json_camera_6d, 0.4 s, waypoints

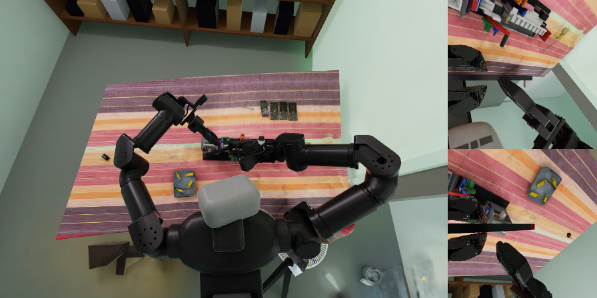R 30 -2 1035, -67 -7 74, -30 -89 -35, 16. L -27 -28 1033, 74 63 24, -1 37 -93, 21. Camera 1286, -2 -30 -96
{"right": {"position": [0.030, -0.002, 1.035], "rotation": [-0.682, 0.457, -0.570, -0.303, -0.887, -0.349], "gripper": 0.016}, "left": {"position": [-0.027, -0.028, 1.033], "rotation": [0.675, -0.682, -0.280, -0.014, 0.368, -0.930], "gripper": 0.021}}

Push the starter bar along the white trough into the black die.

{"right": {"position": [0.030, -0.003, 1.035], "rotation": [-0.684, 0.457, -0.569, -0.303, -0.887, -0.349], "gripper": 0.000}, "left": {"position": [-0.051, -0.048, 1.026], "rotation": [0.677, -0.682, -0.277, -0.007, 0.370, -0.929], "gripper": 0.022}}
